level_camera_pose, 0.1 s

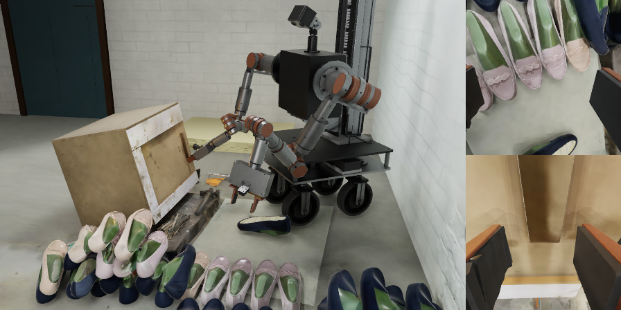R -215 755 2016, -77 59 25, 30 0 95, 39. L 37 673 1324, -26 96 -9, -84 -18 51, 72. Camera 1012, 0 34 94, 100 0 0
R446689754423559525530500595039 L509668581474596491416482551072

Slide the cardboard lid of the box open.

R446689754423559525531500595016
